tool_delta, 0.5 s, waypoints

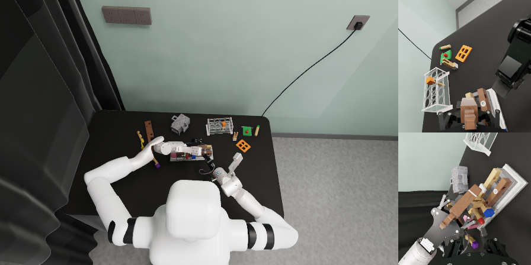R 66 1129 549, -40 48 78, 40 86 -32, 29. L 45 1151 630, 79 53 31, -5 56 -82, 23. Camera 1309, 2 85 53, 100 -3 0

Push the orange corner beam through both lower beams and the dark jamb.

R566539489503503432501 L502475534466467457477
